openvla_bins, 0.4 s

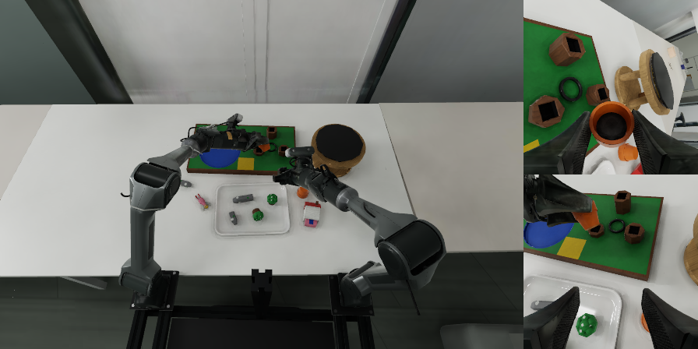R 93 -10 896, -29 -17 94, 95 -11 28, 65. L 0 -116 984, 82 -2 58, 57 -15 -81, 43. Camera 907, 0 -52 -86

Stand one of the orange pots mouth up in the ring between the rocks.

142 135 138 92 148 117 167 135 124 140 174 120 159 74
